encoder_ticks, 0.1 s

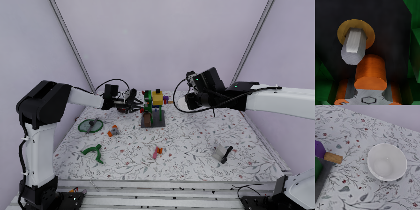R joints 44 89 72 -23 27 9, 372 -146 238, 78 16 -60, 31 -94 15, 53. L joints -17 124 76 14 60 42, 446 117 126, 14 -95 -28, -98 -9 -18, 36. Camera -74 2 598, 74 3 -67, 2 -100 -2
2553,3063,2871,1783,2353,2154,53,1857,3462,2911,2212,2736,2526,36

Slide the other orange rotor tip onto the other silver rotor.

2574,3051,2838,1787,2288,2104,54,1871,3419,2901,2183,2775,2564,35
